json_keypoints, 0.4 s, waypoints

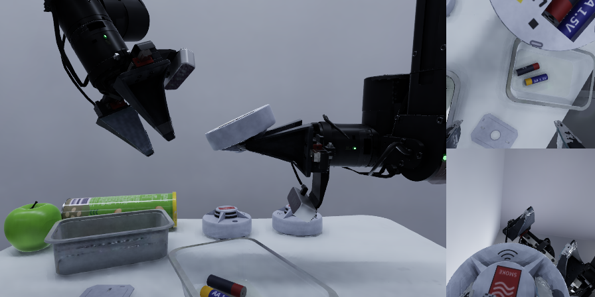R 344 -58 175, 9 100 3, -99 10 -13, 42. L 305 67 182, 4 -49 -87, -78 -56 28, 68. Camera -46 -30 183, 100 3 -4, 3 -100 -2
{"right": {"points": [333.3, -177.4, 171.4, 374.8, -60.9, 179.2, 313.9, -55.0, 171.1]}, "left": {"points": [300.2, 125.3, 286.9, 270.4, 42.1, 194.6, 339.4, 91.1, 170.1]}}

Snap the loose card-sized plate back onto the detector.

{"right": {"points": [333.3, -177.4, 171.2, 354.2, -58.9, 176.2, 334.5, -57.0, 173.6]}, "left": {"points": [269.7, 119.3, 239.3, 258.4, 60.0, 126.4, 278.1, 146.4, 114.4]}}
